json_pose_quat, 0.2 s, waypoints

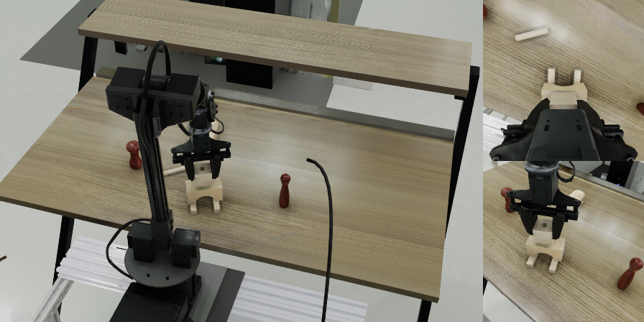R 216 18 72, -1 0 -100, 44 -90 0, 30. Camera -591 -293 839, 73 22 -65, 28 -96 0
{"arm": {"position": [0.216, 0.018, 0.072], "rotation": [0.001, 0.974, 0.226, -0.005], "gripper": 0.030}}

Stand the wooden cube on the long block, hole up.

{"arm": {"position": [0.216, 0.017, 0.067], "rotation": [0.002, 0.975, 0.224, -0.005], "gripper": 0.015}}
